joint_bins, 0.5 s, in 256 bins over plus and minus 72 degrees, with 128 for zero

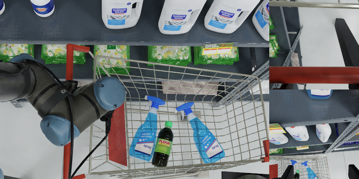R joints -73 -55 -111 -79 83 16, 376 -458 117, 45 0 -89, 0 -100 0, 88. L joints -132 -110 -133 -46 112 39, 228 150 -341, 2 46 -89, -99 -8 -6, 88. Camera -3 1 717, 28 -6 -96, 6 -99 8

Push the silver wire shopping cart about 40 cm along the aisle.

128 128 128 128 128 128 255 119 119 146 115 125 118 255
